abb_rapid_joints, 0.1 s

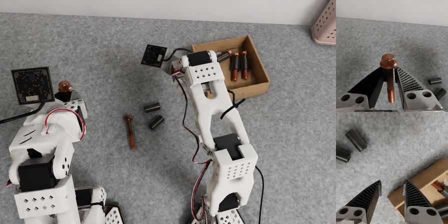R joints -18 23 -23 75 -30, 274 -51 86, 27 7 -96, 92 -31 24, 29. L joints -15 -66 30 67 -87, 177 134 206, 84 12 -53, 15 -99 1, 10. Camera -2 -6 557, 40 -2 -92, 1 -100 2
T_ROB_R: MoveAbsJ [-17.8,23.1,-23.0,75.2,-29.8], vmax, fine, tool0;
T_ROB_R: g_MoveTo 28.9;
T_ROB_L: MoveAbsJ [-14.6,-66.2,30.5,67.3,-86.9], vmax, fine, tool0;
T_ROB_L: g_MoveTo 10.2;

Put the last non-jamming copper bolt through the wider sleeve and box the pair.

T_ROB_R: MoveAbsJ [-21.2,24.6,-25.2,77.9,-24.0], vmax, fine, tool0;
T_ROB_R: g_MoveTo 29.7;
T_ROB_L: MoveAbsJ [-14.6,-66.8,29.2,66.9,-87.1], vmax, fine, tool0;
T_ROB_L: g_MoveTo 0.0;
